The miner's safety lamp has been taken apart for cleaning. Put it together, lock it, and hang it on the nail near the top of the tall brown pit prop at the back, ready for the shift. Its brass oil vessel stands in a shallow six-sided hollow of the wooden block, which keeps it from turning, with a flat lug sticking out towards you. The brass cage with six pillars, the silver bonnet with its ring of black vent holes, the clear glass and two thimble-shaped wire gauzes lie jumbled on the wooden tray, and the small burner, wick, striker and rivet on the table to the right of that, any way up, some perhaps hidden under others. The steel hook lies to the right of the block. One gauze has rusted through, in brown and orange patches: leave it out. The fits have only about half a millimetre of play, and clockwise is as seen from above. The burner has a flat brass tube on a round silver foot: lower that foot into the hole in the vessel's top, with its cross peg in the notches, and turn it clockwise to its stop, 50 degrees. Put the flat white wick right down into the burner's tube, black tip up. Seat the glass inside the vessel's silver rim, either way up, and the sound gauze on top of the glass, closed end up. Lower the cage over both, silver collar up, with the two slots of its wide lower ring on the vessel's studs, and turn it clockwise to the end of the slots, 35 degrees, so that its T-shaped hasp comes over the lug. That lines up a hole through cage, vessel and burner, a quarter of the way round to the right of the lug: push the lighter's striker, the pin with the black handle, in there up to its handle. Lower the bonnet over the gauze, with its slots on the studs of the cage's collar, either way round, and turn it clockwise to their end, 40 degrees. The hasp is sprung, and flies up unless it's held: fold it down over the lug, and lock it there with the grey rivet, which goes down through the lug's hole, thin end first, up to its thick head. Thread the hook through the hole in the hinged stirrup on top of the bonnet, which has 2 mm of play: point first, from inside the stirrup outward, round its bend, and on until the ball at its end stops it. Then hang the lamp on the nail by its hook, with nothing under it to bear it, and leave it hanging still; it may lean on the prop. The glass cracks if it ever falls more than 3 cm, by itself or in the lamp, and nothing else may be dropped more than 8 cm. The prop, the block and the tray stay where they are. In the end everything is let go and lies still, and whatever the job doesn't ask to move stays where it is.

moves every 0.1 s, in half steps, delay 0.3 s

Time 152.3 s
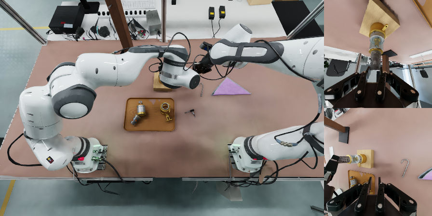C570 R549682373460591499591540502023e624568278 L497675393457552574415504448035e422596300

L496502500
L496502500
L496504500
L496506500
L496508500
L496508500
L496510500
L496512500
L496512500
L496512500
L496512500
L496512500
L496512500
L496512500
L497512501
L497510501
L500506500
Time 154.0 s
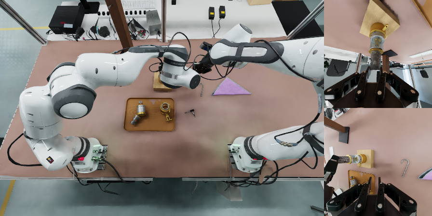C570 R549682373460591499591540502023e624568278 L498675393457552574415503448035e422596300

L502506501
L500506500
L500506500
L500506500
L500506500
L500506500
L500506500
L500506500
L500506500
L500506500501502498517
L500506500501502498517
L500506500501502498517
